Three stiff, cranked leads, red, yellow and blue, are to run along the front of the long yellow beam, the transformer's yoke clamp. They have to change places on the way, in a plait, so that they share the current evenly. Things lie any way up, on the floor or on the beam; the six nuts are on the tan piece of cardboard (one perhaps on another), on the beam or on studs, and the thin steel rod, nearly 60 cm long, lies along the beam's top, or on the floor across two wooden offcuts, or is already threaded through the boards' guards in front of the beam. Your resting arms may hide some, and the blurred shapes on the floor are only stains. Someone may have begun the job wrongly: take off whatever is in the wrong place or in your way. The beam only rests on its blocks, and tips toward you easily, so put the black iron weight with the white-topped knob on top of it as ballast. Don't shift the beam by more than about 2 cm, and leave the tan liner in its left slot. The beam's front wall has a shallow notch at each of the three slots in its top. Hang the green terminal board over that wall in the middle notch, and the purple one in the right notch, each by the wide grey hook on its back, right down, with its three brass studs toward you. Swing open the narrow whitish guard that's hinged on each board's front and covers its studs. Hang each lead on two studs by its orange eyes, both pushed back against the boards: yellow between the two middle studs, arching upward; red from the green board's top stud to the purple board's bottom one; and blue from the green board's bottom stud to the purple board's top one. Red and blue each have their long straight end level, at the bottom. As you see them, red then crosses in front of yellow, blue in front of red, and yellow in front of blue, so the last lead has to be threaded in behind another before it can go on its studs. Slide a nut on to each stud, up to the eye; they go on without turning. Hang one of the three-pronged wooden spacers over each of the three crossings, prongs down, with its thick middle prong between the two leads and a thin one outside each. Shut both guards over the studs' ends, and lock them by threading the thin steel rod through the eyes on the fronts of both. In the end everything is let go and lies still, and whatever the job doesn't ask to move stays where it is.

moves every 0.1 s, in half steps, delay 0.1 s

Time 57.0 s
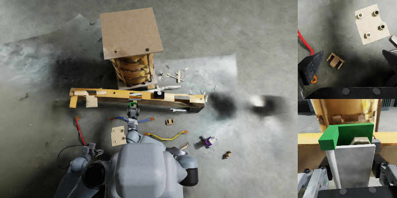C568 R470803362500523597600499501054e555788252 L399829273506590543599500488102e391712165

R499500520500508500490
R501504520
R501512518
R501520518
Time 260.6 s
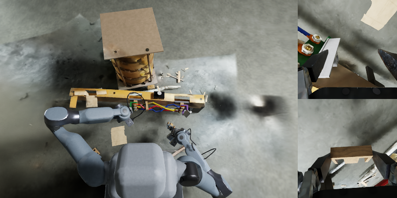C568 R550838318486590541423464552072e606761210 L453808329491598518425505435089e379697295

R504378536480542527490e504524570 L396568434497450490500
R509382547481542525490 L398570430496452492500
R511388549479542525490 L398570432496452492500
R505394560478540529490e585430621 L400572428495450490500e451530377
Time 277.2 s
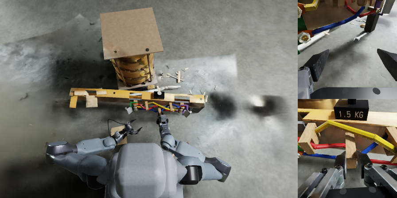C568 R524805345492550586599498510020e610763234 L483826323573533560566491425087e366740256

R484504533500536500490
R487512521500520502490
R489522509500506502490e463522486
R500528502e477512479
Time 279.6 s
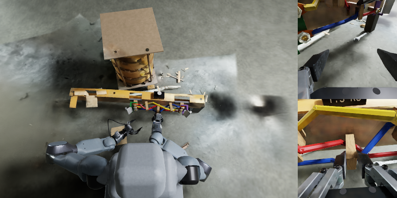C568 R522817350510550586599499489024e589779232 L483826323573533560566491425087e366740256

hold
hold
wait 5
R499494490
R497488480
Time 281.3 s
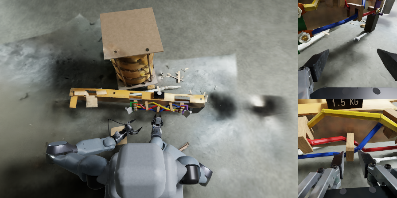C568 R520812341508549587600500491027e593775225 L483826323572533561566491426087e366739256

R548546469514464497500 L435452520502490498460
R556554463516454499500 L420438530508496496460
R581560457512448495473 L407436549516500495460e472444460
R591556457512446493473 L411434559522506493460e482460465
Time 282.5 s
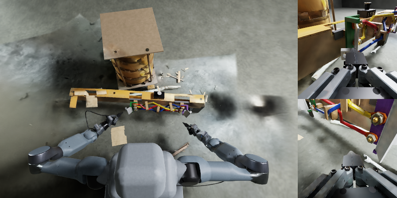C568 R575821325438545564570496571000e635706239 L450804340573517566567500426000e358722246

R590422541504490506500 L500500500
R571426548509492513500
R544444541513494515500 L500498504
R526460534513496515500
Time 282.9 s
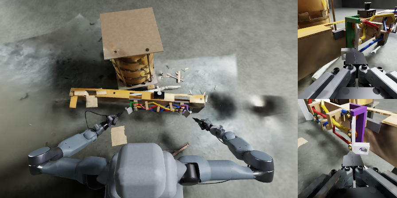C568 R590806332430540559564499576000e635699241 L450804340573517566567500426000e358723245

R511482519508498508500
R509492513
R504496506
R502496504
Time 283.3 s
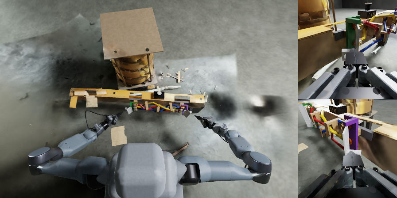C568 R592803335427534560563499577000e635704239 L450804340573517566567500426000e358724245

R502496504
R500496504
R500498502
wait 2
R473512522 L527506524
R445524543500502500500 L553512547500498500500
R452512535 L544502539
R477500517 L515498519
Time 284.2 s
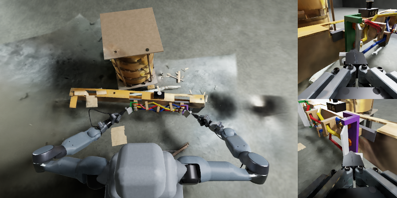C568 R586806340428534560564499577000e635709238 L457806345573517567568499426000e360728247

R486500501502502500500 L506502500
R478500491500504500500 L517498491502498500500e503512486
R465504476498512500500 L531498480500494500500e503518480
R458504472498520500500 L540498474500488500500
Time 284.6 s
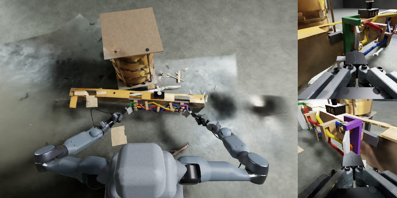C568 R583805342431533564567498574000e635708238 L459806345571517568569500428000e361731247

R441506475496520504500 L553496479500490498500
R437506484496518504500 L561496489498492496500
R440502503498518504500 L554496507500490498500
R447500517498520504500 L549494521500490498500
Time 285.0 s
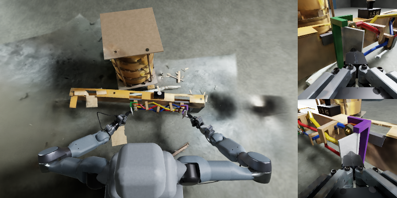C568 R576806341443533575579498561000e635703240 L467806344564517575576500435000e363736246

R463500524500516504500 L533494526500492498500
R474494529502510502500 L518492531e514528503
R491494522502506500500 L507492522e508516496
R496492508 L499494512
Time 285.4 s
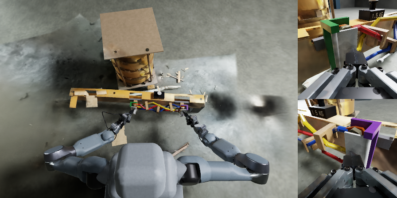C568 R570807345450534580585499553000e635707239 L474806348561517577578500438000e366742248

R504492496 L490494495
R511488487 L485492487
R520488473 L475492475
R522492461 L474492466
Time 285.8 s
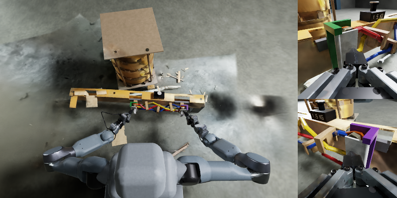C568 R571804344451532581585498553000e635704239 L472805347561517577579500438000e365741247

R514498467 L480496473
R507502478 L489496481
R503502488 L494496492
R502502494 L496500496
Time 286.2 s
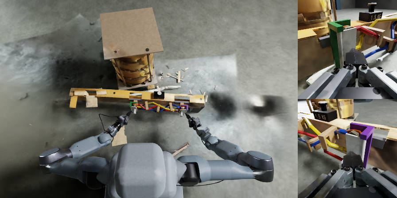C568 R574802340450532581585498553000e635698242 L468804343561517577579500438000e363737244

R500504496
R500502496
R500502496
R500504496
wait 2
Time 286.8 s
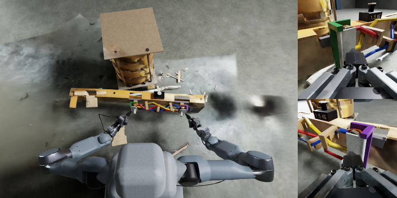C568 R574803339451533581585499553000e635697242 L468804342561517577579500438000e362736244

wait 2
R485508483496494500500 L489492489494504506500
R468514464492486500500 L477486479489510511500
R443532441486476495529 L464470470485518517540
R432546430482470493529 L458462464479524521540
R428560424480468493523 L458458470481524521540
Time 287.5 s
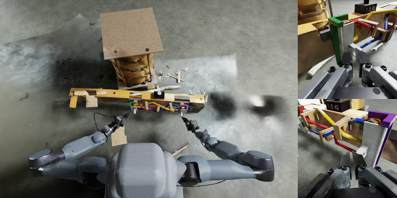C568 R566808330442540571578501563015e635698242 L462803336566532568572500431018e358723241

R428570426478468491506 L464460472485522517527
R434578430478468491500 L471470478489516513515
R438578436480468491500 L477476487491510512506
R443582441481468489500 L492484494496506504500
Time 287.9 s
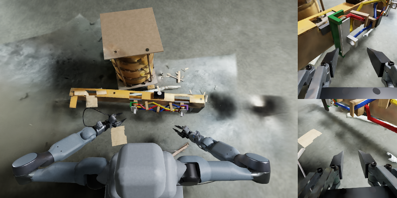C568 R551825312431555547560508579029e635707239 L454797330569547554562499422054e355706236

R445582443483468489500 L500490504
R447584445484470491500 L502496502
R449588443484470491500 L502498502
R449588439486468493500 L502498502
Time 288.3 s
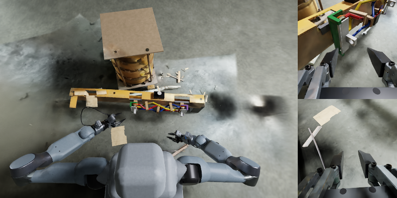C568 R540843297428566521541516590029e632725234 L453796329570549553561499420054e355704235

R449586439488466493500 L502496502
R452586435490466493500 L502498502
R452584433492466498500
R459574438494470500500
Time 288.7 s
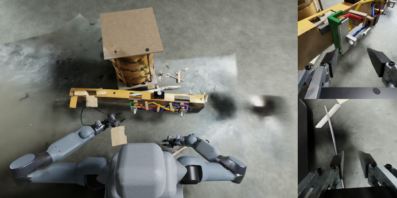C568 R529861282428570497517523596029e625744235 L453796329570548553561499420054e355704235

R465564446496474500500
R476546461498480500500e468544502
R480532471500486500500e476534499
R493518488
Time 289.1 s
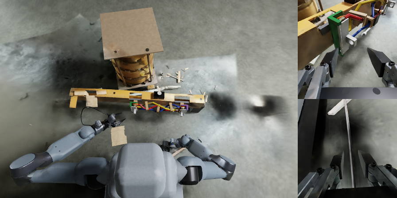C568 R523873271430569482501525597029e618755237 L453796329570548553561499420054e355704235

R498506494
hold
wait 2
R482518499
R462534496
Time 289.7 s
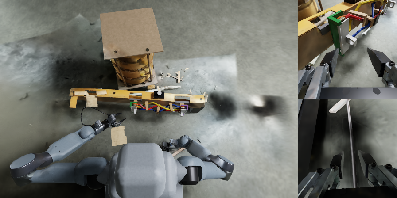C568 R522874269431570481499525597029e616756237 L453796329570548553561499420054e355704235

R460534496
R474528497
R480526499
R476524497
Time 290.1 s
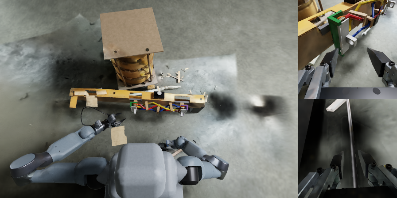C568 R515881268431570481499525597029e611763237 L453796329570548553561499420054e355704235

R484514499500498500471
R496504502500498500471
R502500506502500500483
R500500502502500500493
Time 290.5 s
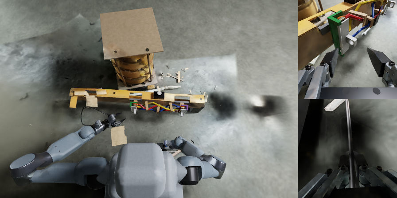C568 R513884267431570481498525597009e609765238 L453796329570548553561499420054e355704235

R500500502500500500493
R500500502500500500492
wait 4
R500486500
R500470500
R498458500
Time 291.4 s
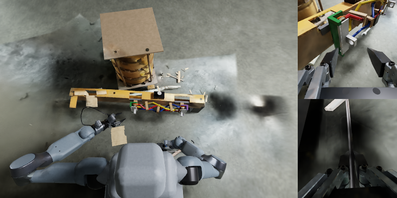C568 R513882267431570481498525597009e609764237 L453796329570548553561499420054e355704235

R494456500
R494472500
R494488500
R496494498
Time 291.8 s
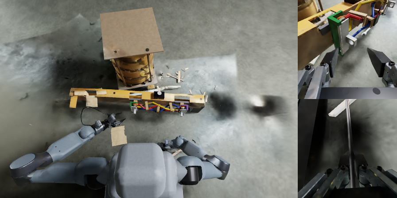C568 R513877268431570481498525597009e612761237 L453796329570548553561499420054e355704235

R496494498
R496496498
R496496498
R498496498
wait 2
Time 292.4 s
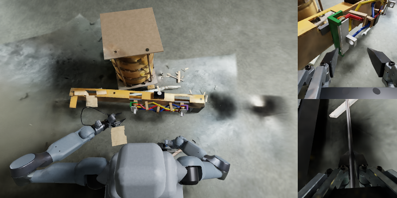C568 R513876267431570481498525597009e613761236 L453796329570548553561499420054e355704235

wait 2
R488488505512500501492
R475476509524500501492
R457456520540498504492
R444444533550496505492
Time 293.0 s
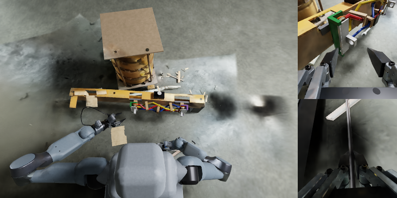C568 R510874270431572491499512599009e614759234 L453796329570548553561499420054e355704235

R435434552554496507492
R432432566556498505492
R437430583556498505492
R435426590556496505492
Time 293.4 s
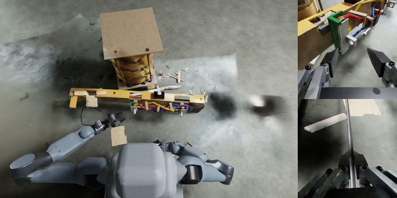C568 R499862284429568518497471596009e615757231 L453796329570548553561499420054e355704235

R442424603558498505492
R448420609556498505492
R458418610554498505492
R464412612556498505492e477526509
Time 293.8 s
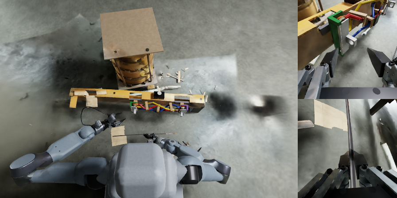C568 R489847305427554542496435576009e612761232 L453796329570548553561499420054e355704235

R476404607556498505492e481520509
R488402605554500505492
R501406590550500503492
R504410574544500502492
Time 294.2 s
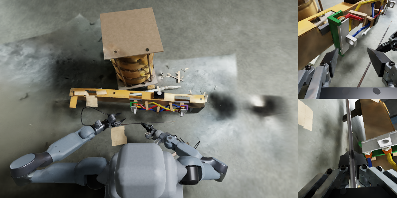C568 R485828326425532558497411546009e610764234 L453796329570548553561499420054e355704235

R507432550532500502492
R510448537524500501492
R507472518512500501492
R503488510
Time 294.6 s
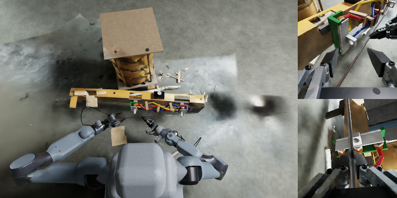C568 R486816335424519563498404527009e610764236 L453796329570548553561499420054e355704235

R500492506
R500492504
R500492506
R500496504
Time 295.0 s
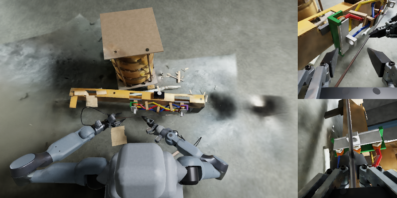C568 R486815335424518563499404527009e610763237 L453795329570548553561499420054e355704235

R500496504
hold
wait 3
R508496494502502500492
R519490491502502498492
